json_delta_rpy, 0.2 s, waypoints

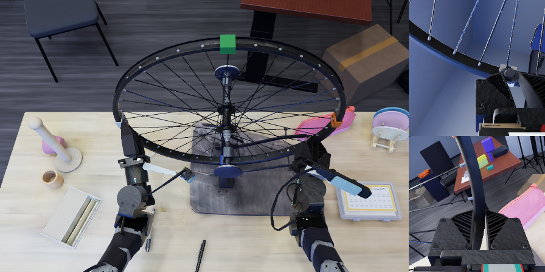R 464 -286 260, 96 -28 2, -25 -88 -40, 18. L 445 229 364, 92 22 32, 34 -2 -94, 28. Camera 7 1 1117, 48 3 -88, 2 -100 -3

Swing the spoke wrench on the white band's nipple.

{"right": {"position": {"x": -2.1, "y": 0.5, "z": 1.3}, "rotation": {"roll": 0.0, "pitch": -0.7, "yaw": -0.6}, "grip": 0.14}, "left": {"position": {"x": -8.0, "y": -0.2, "z": 0.0}, "rotation": {"roll": 0.2, "pitch": 12.8, "yaw": -0.7}, "grip": 0.23}}
